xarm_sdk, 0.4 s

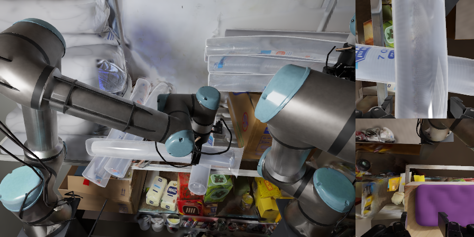R 307 -567 348, 0 0 -100, 4 100 0, 51. L 216 -66 103, 8 11 -99, -99 10 -7, 88. Camera -344 -12 771, 76 1 -65, 1 -100 -1
right.set_servo_cartesian([307.2, -566.8, 347.7, -179.9, 0.2, 177.8])
right.set_gripper_position(499)
left.set_servo_cartesian([215.6, -66.3, 103.5, -176.0, 6.6, -95.6])
left.set_gripper_position(850)

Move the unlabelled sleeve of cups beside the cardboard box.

right.set_servo_cartesian([307.1, -566.9, 347.7, -179.8, 0.2, 177.9])
right.set_gripper_position(496)
left.set_servo_cartesian([217.6, -62.9, 88.8, -176.0, 6.7, -95.5])
left.set_gripper_position(458)
